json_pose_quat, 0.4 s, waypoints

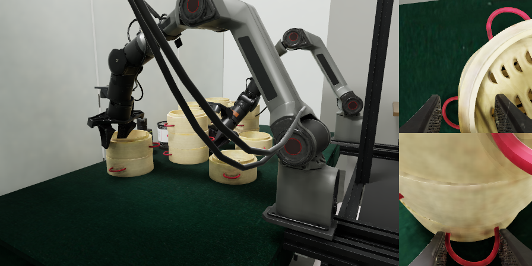R 389 -45 28, 31 71 -63, 91 -42 -2, 42. L 504 260 95, 37 -2 -93, -7 -100 -1, 42. Camera -106 773 289, 53 -82 -22, -84 -54 0
{"right": {"position": [0.389, -0.045, 0.028], "rotation": [0.237, -0.764, -0.484, -0.356], "gripper": 0.042}, "left": {"position": [0.504, 0.260, 0.095], "rotation": [0.004, 0.981, -0.034, 0.191], "gripper": 0.042}}

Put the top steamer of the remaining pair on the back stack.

{"right": {"gripper": 0.000}, "left": {"position": [0.511, 0.261, 0.092], "rotation": [0.004, 0.979, -0.035, 0.199], "gripper": 0.000}}
